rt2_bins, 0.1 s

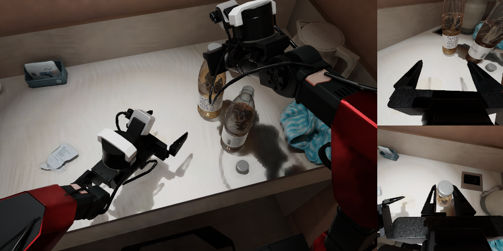R 463 -194 223, 80 24 -56, 29 -96 0, 33. L 374 -63 98, 67 -70 -24, -72 -69 1, 100. Camera 29 -45 654, 51 -10 -85, -20 -98 0

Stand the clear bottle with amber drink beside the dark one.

0 120 144 128 128 128 137 255 128 128 128 128 128 128 0
